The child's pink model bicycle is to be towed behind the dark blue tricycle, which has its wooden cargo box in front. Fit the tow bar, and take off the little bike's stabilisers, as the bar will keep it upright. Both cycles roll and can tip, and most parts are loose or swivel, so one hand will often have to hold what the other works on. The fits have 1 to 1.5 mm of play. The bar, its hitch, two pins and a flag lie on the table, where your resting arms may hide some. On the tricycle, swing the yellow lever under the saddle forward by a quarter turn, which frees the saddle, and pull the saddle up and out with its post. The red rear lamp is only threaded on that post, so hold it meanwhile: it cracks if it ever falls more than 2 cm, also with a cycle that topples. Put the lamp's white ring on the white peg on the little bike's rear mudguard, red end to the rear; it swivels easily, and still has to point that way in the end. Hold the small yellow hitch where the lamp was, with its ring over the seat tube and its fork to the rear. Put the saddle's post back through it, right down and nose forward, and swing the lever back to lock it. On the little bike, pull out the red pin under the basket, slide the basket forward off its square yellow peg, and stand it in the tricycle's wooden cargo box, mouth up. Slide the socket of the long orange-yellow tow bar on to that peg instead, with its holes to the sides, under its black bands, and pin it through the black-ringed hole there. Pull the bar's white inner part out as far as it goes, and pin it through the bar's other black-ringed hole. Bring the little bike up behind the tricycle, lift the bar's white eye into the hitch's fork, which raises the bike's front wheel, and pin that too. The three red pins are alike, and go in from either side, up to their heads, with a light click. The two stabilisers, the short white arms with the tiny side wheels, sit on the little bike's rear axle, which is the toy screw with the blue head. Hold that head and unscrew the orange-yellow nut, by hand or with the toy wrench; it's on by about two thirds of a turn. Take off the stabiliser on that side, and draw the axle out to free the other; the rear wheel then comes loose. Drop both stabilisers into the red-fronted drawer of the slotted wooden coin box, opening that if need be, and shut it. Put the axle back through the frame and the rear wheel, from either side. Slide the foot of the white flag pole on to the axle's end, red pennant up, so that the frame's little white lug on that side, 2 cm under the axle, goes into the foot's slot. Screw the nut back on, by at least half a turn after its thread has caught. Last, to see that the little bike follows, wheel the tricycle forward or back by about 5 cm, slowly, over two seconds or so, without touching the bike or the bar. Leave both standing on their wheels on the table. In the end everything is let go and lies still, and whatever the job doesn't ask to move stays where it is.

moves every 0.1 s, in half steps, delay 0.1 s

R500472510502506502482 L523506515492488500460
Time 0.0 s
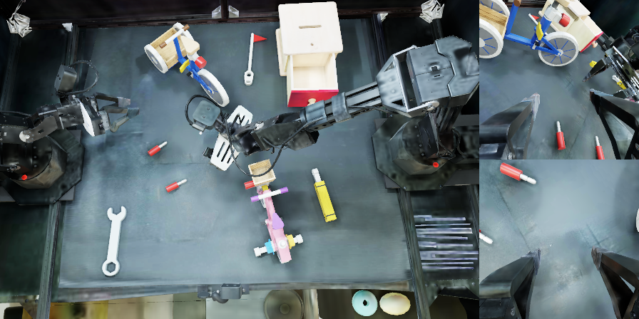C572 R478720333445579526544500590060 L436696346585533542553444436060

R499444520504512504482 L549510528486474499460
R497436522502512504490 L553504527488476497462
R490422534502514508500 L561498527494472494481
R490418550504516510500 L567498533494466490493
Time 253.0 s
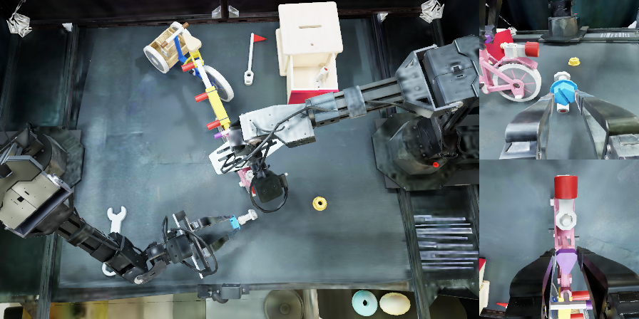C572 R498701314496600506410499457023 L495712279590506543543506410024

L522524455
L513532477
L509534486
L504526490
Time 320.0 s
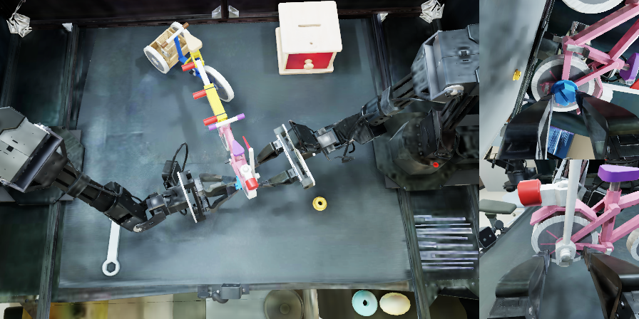C572 R503705304410516460461510592039 L495703301593504537489408537024

hold
R518498507
R537494514
R545492522516502501500
R545494522532502502500
R541500514542500500500
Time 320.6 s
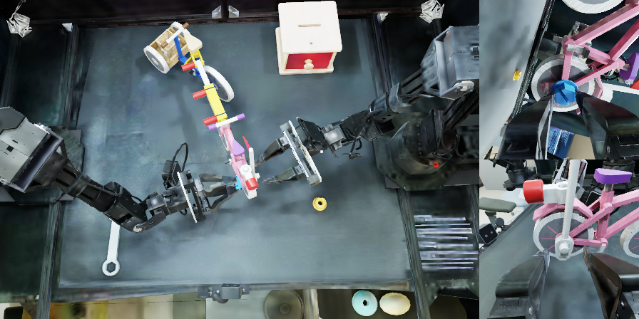C572 R507703306410517461461504592039 L495703301593504537489408537024

R538504510544498500500
R536508506546496498500
R536508500546494498500
R536510498544492496500
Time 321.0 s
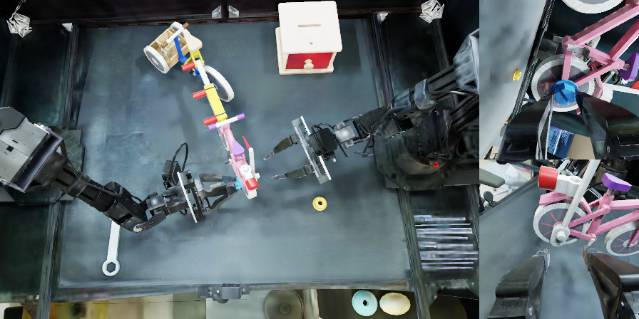C572 R512703309409526467461478589039 L495703301593504537489408537024

R536512496544492496500
R536514494544490496500
R536514492542488494500
R534516492542486494500
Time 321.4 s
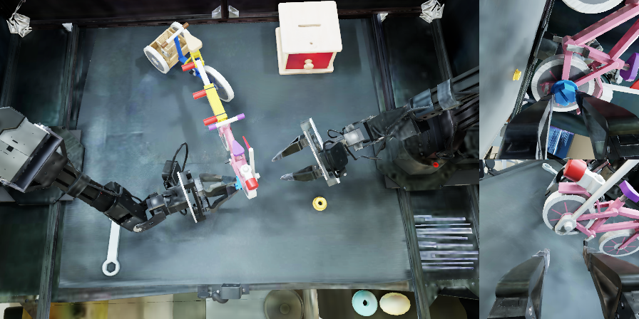C572 R517703308411535470456455577039 L495703301593504537489408537024

R534516492542484494500
R535518488542482492500
R535518486540480492500
R535518486539480490500
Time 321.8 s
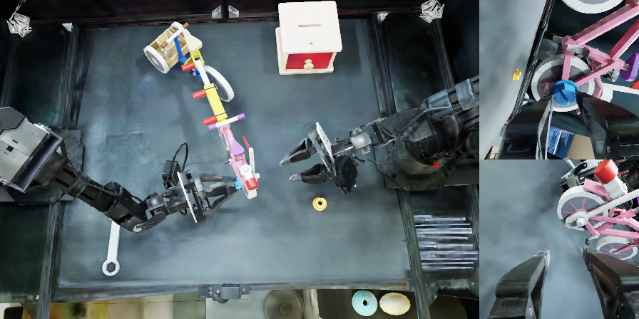C572 R522704307415545472448437558039 L495703301593504537489408537024

R535518484539478488500
R541520478535478482500
R541518474531478475500
R541516470527480469500
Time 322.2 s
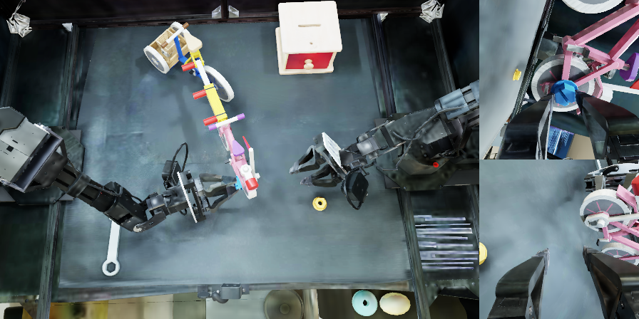C572 R528707304423558473437431535039 L495703301593504537489408537024

R541514470528482467500
R539516472528480467500
R535516476526480467500
R529514479525480469500
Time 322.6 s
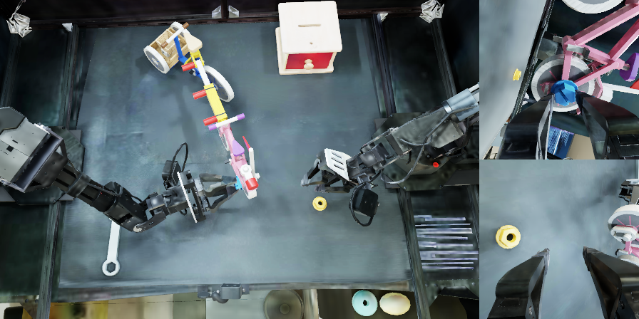C572 R536710299438575476422440514039 L495703301593504537489408537024

R525514481527476473500
R523516481529472475500
R521516485527470475500
R519518487525470475500
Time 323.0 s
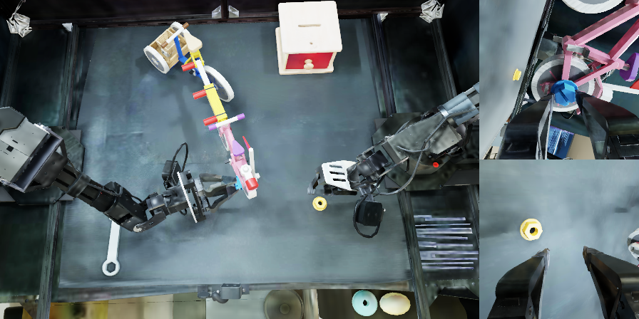C572 R540713297454587482412452493039 L495703301593504537489408537024

R516518491525470473500
R514520491523470471500
R512520491523470469500
R510520490519474471500
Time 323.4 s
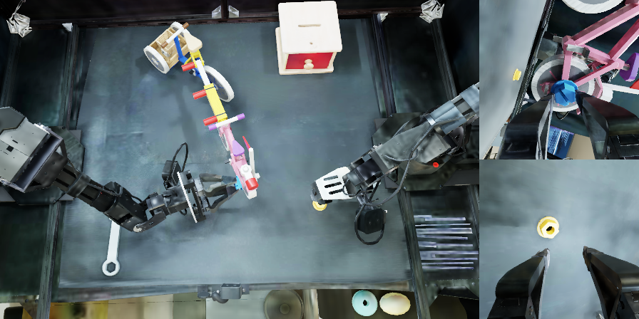C572 R543716296471595489410469470039 L495703301593504537489408537024

R508518492517478473500
R508516494513482477500
R508516496511482476500
R506516496511482476500
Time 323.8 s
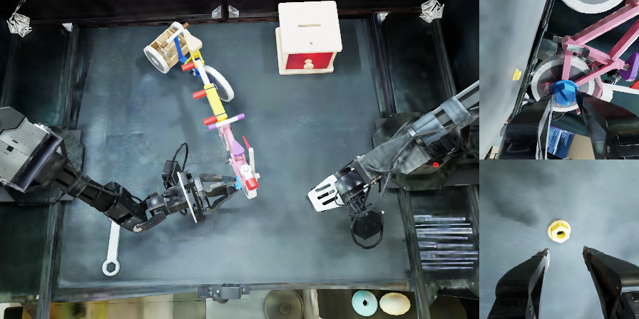C572 R545719295487599495411486456039 L495703301593504537489408537024

R504514496511482476500
R502510498507490482500
R500504500502496490500
hold
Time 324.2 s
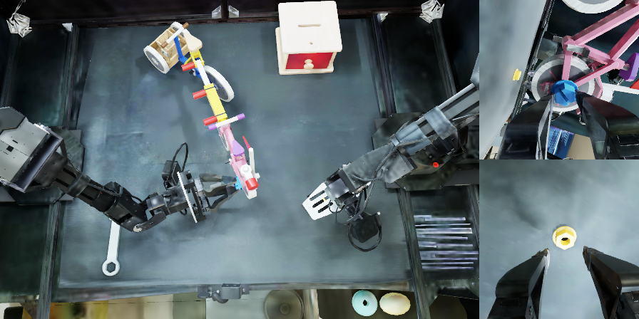C572 R545722294498600499415498448039 L495703301593504537489408537024

hold
hold
hold
hold
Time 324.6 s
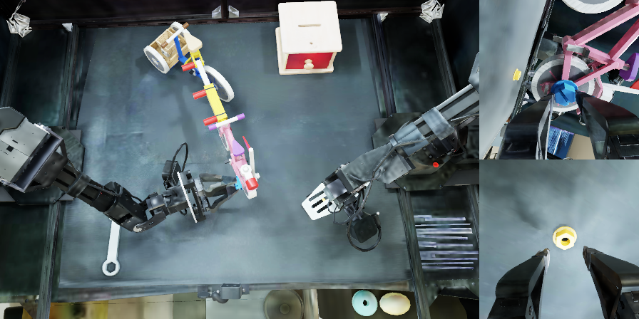C572 R545722294499600500415499448039 L495703301593504537489408537024

hold
hold
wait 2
R502510498500502500500
R502516498500506500500
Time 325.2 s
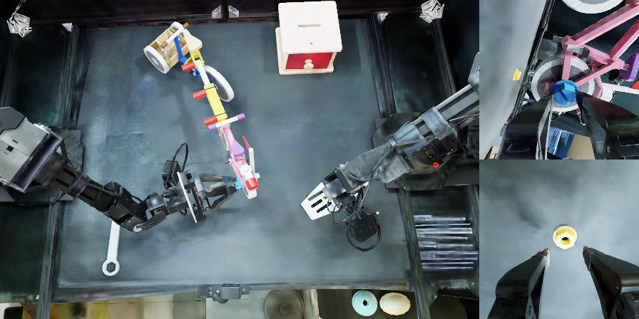C572 R545722295500600500415500448039 L495703301593504537489408537024

R500520498500506500500
R504516500
R506516502502506500500
R508518502502506498500
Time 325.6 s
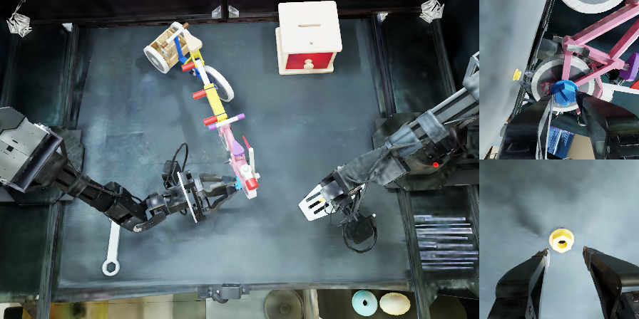C572 R544724294499600499413499450039 L495703301593504537489408537024

R510522502502506498500
R512524503502506498500
R514518503
R512512503
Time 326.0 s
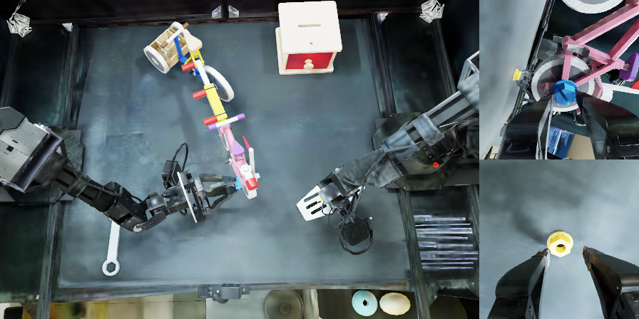C572 R544726294499600499411499454039 L495703301593504537489408537024

R512508503
R514506503
R514506503
R512506503
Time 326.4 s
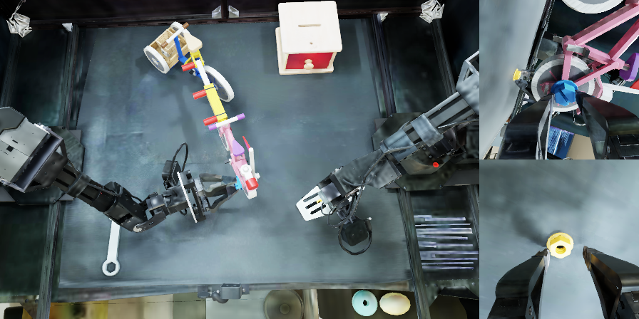C572 R544727294499600500411499454039 L495703301593504537489408537024

R510504500
R506500498
hold
hold
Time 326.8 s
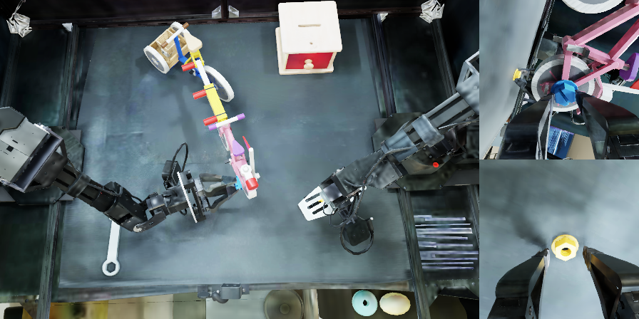C572 R545727294500600500411500454039 L495703301593504537489408537024

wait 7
R498502500
R502506500
R500504500
hold
hold
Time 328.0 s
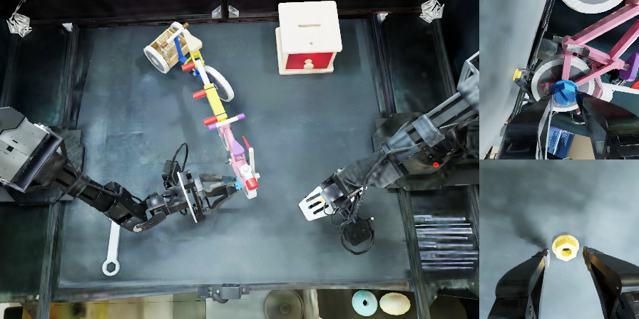C572 R545727294499600500411499454039 L495703301593504537489408537024

hold
R500502500500502498461
R500502502500502498461
R500502502500502498475
R500502500500500500479
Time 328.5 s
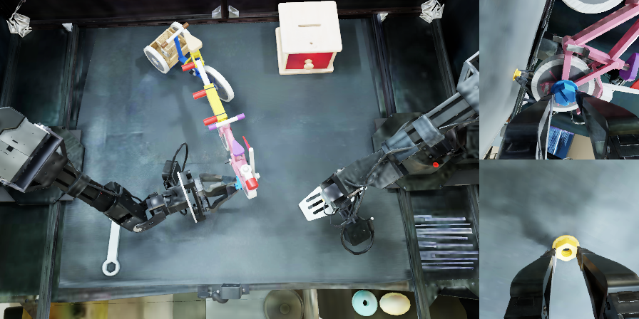C572 R545728294499600500411499454022 L495703301593504537489408537024

R500502500500500500479
R500500500500502500479
R500472500496498506490
R498442500493494514490
R496440502489488527490
R494456502486484537490
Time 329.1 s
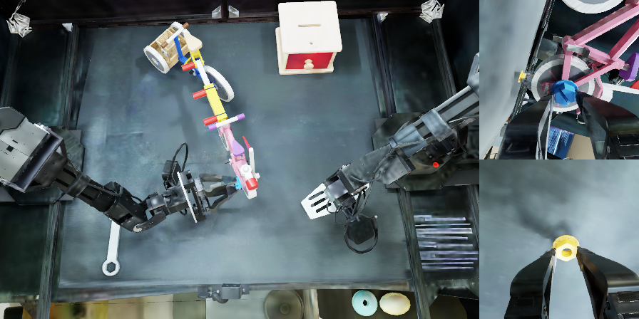C572 R545723294495600497412494453022 L495703301593504537489408537024

R492470502484482541490
R490472502484482543490
R486474503486484543490
R484474505486486545490
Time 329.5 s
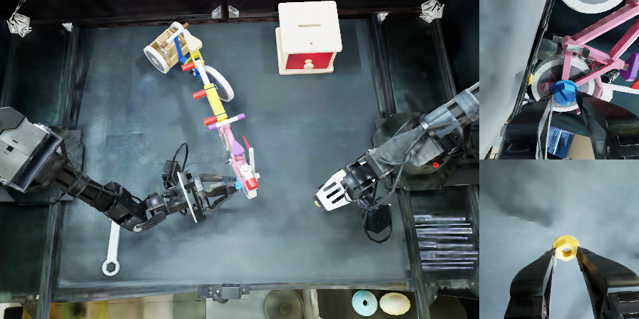C572 R544717295472595487421470447022 L495703301593504537489408537024

R482476507484488545490
R477478513484492545490
R471478519482502543490
R471480523478508541490
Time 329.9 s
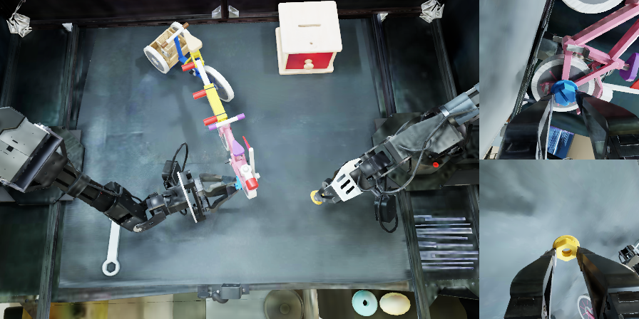C572 R541713296449583476435445447022 L495703301593504537489408537024

R467480524478512541490
R465482528476514541490
R460484532482512543490
R460488534488506543490
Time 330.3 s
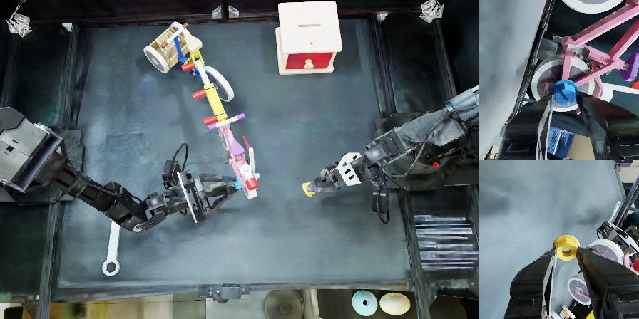C572 R535709300429564471449425459022 L495703301593504537489408537024

R456488538494502546490
R454486540496500548490
R450486534496498548490
R449482528494498548490
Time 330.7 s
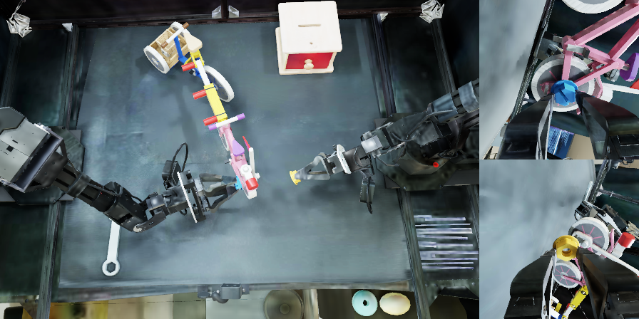C572 R527707307414541470471412462022 L495703301593504537489408537024

R451484516490496546490
R450478508488494545490
R464482502490494534490
R468484498489494529490
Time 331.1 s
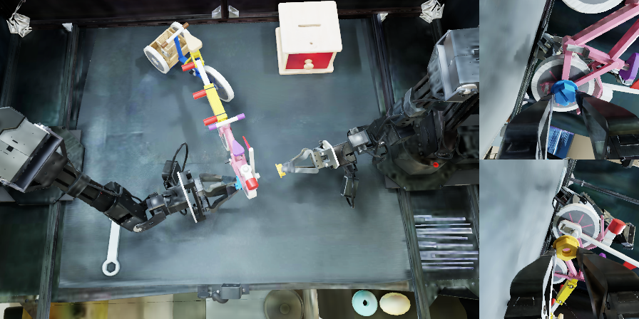C572 R519706310407518467494406466022 L495703301593504537489408537024

R470486493489492529490
R470486495489494529490
R482488497493496522490
R486488497495498512490
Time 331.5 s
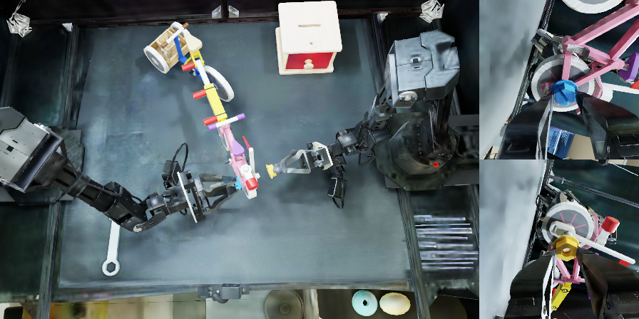C572 R514705309407502464509405471022 L495703301593504537489408537024

R486488495498498506490
R484490495
R484490491
R484490489
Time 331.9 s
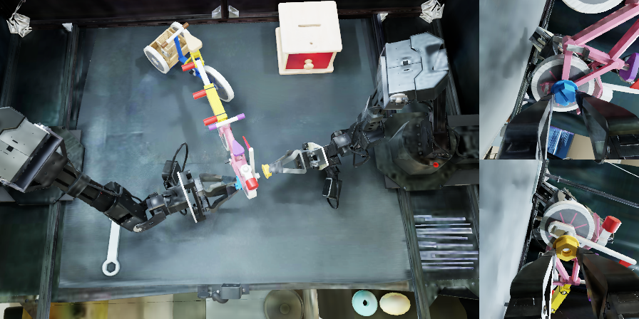C572 R511705309407500464511405471022 L495703301593504537489408537024

R488488489
R494490492
R498486492
R498486494
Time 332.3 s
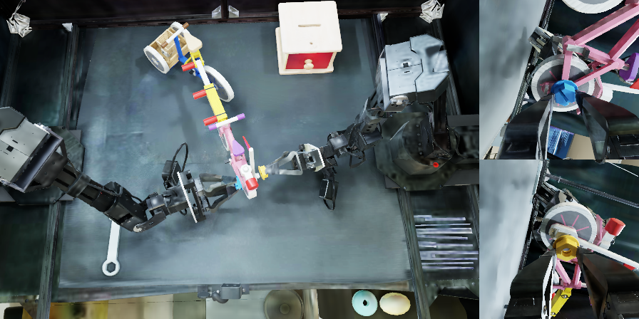C572 R509705308407500464511405471022 L495703301593504537489408537024

R500488494
R500486494
R500488496
R500490498
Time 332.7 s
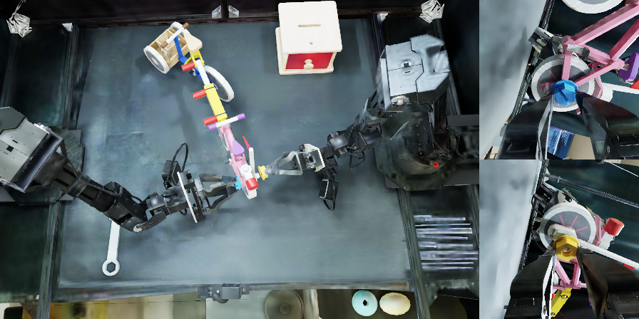C572 R509705308407499463512405471022 L495703301593504537489408537024

R500494498
R500496500
hold
hold
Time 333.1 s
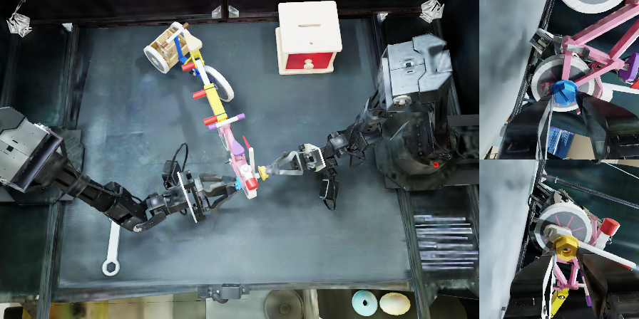C572 R509704307407498463513405472022 L495703301593504537489408537024

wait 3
R496502498500502498490
R492502494502504498490
R492502494
R496502496
hold
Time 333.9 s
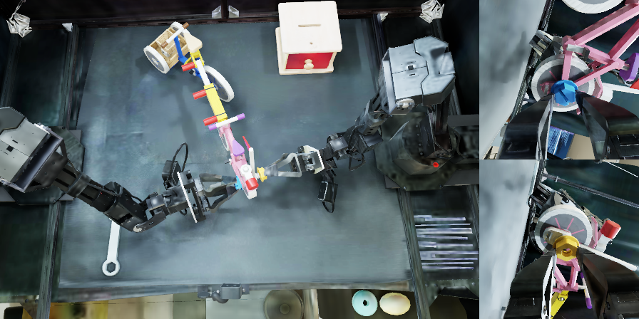C572 R509704306407499464512405471022 L495703301593504537489408537024

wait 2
R500504502
R500506504
R500504502
R500506502
R500504502
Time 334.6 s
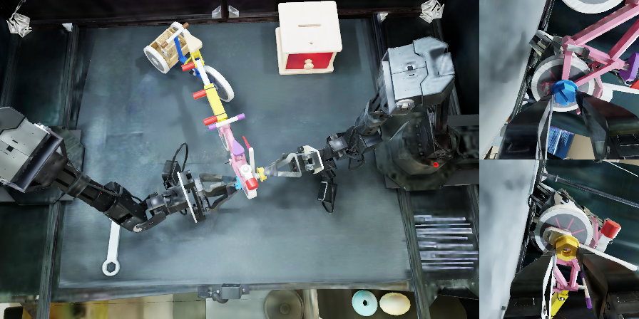C572 R508704307407499464512405471022 L495703301593504537489408537024

R500504502
R500504502
R500502502
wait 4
R498500500
R496500500
R490500496
R486500493
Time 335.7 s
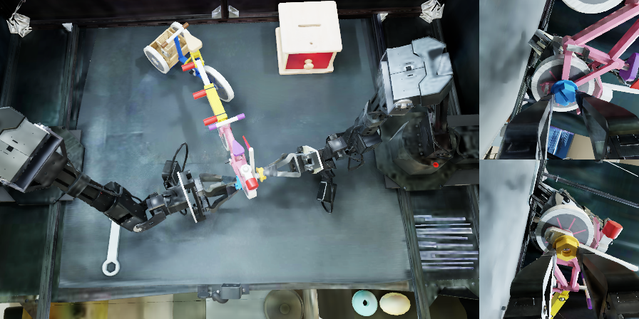C572 R508704307407499464512405471022 L495703301593504537489408537024

R488500493
R500500500
R500500500
hold
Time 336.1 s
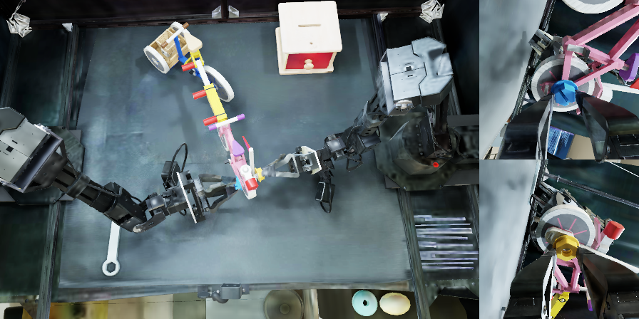C572 R507704306407499464512405470022 L495703301593504538489408537024

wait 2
R498498498
R498498496
R498498496
R498500494
R496500496
R500500500
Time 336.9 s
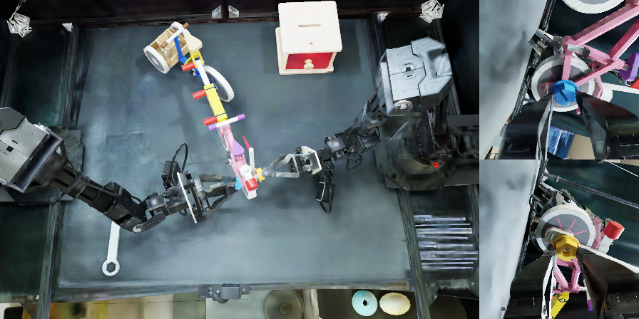C572 R507704306407499464512405471022 L495703301593504537489408537024

R500500500
R502500498
R504500498
R506498498
R508500500
R510500500
R508500500
R506502502
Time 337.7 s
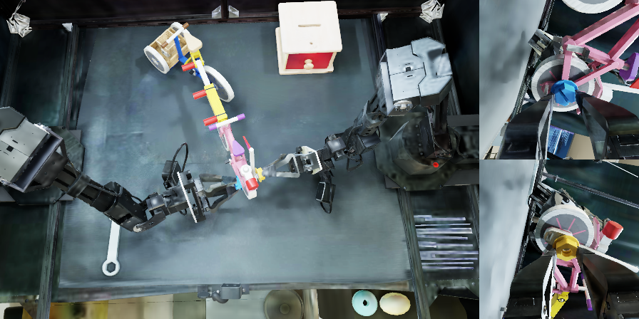C572 R507704306407498464513405471022 L495703301593504537489408537024

R506502502
R504500500
R500500498
R500500498488500493490 L500500500506500502490
R502502496475498489490 L500500502512500505490
R502500498467500486490 L500502500516500507490
R502500498463500484490 L500500498516500505490
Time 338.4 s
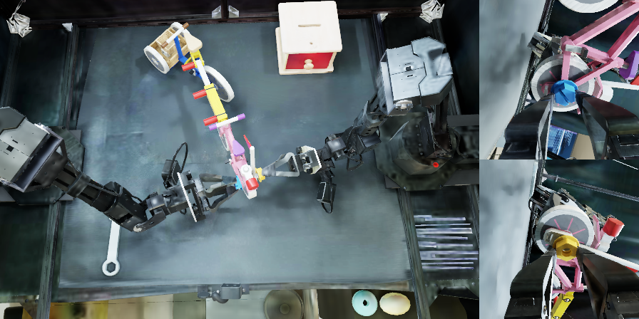C572 R507704306407499464509402480022 L495703301593504537490406533024

R502500496476500489490 L500498500510500502490
R502498496490498496490
R502500496
hold
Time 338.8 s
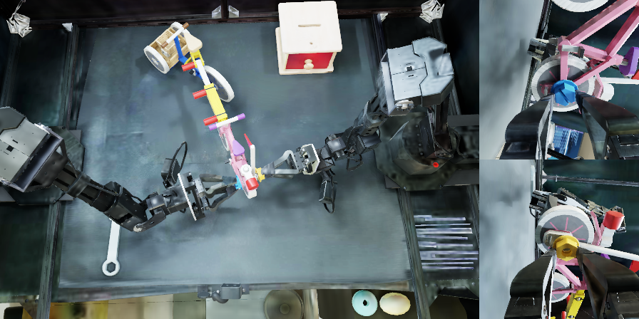C572 R507704306407499464505400492022 L495703301593504538492405529024

hold
hold
hold
hold
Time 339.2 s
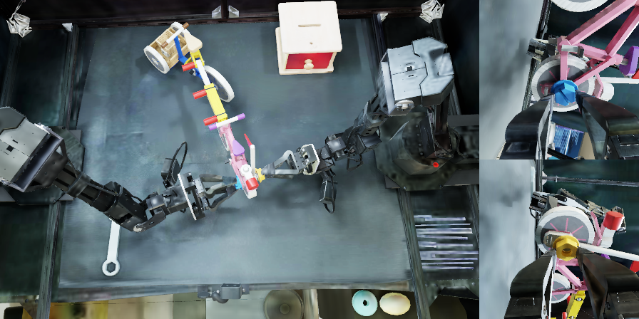C572 R507704306407499464504400492022 L495703301593504538492404528024

hold
hold
R498498498
R496498498
R498500498475500489490 L500500500514500507490
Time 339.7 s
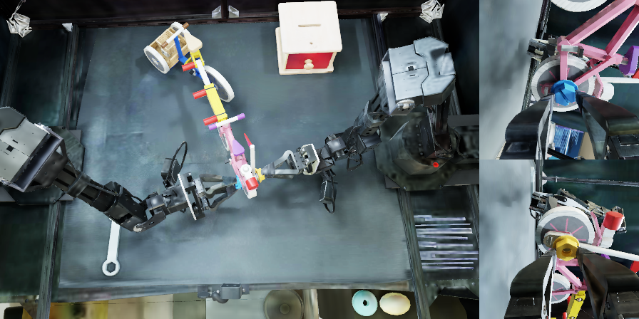C572 R507704306407499464504400493022 L495703301593503538492404528024

R498500498451500480490 L500502500529500513490
R498500498439500475490 L500500500537500516490
R500498498437500475490 L500500498539500516490
R500498498435498475490 L500498496539502516490
